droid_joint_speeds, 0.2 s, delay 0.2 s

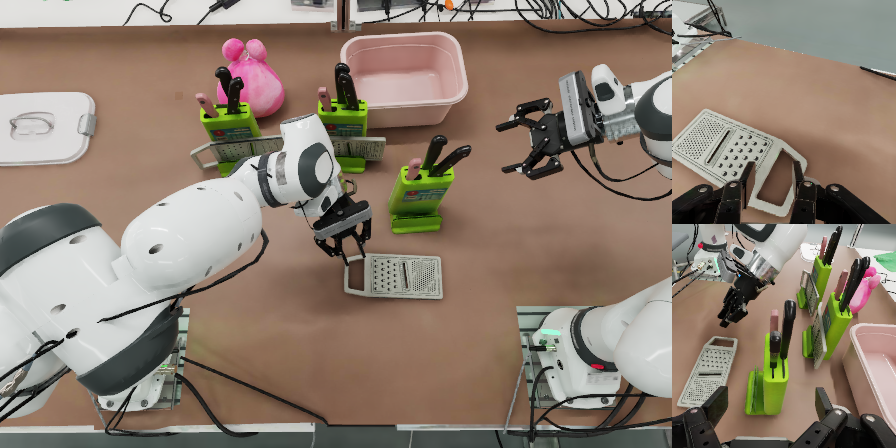R joints 41 -40 -29 -160 42 136 -105, 353 -299 314, 5 74 -67, 100 1 8, 84. L joints 77 -33 -130 -119 -72 106 146, 183 -4 122, -59 -32 -74, -41 91 -7, 36. Camera -45 29 1035, 32 1 -95, -1 -100 -1

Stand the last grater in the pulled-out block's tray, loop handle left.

[0.10, 0.27, -0.32, 0.05, 0.12, -0.12, -0.31, 0.00, 0.00, -0.10, -0.05, 0.14, 0.16, -0.07, 0.11, 0.56]
